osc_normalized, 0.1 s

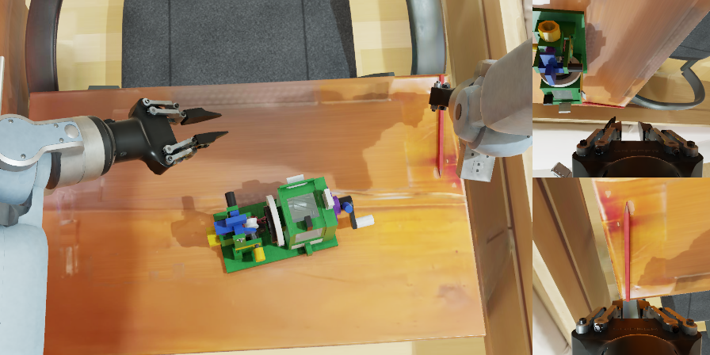R 560 -304 59, 50 -7 -87, 17 99 2, 20. L 471 42 192, 33 -76 -57, 94 33 10, 24. Camera 102 -2 1099, 31 -2 -95, -5 -100 0

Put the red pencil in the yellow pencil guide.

[0.007, -0.004, -0.016, -0.018, -0.001, 0.019, 0.62, 0.000, 0.000, 0.000, 0.000, 0.000, 0.000, 0.53]
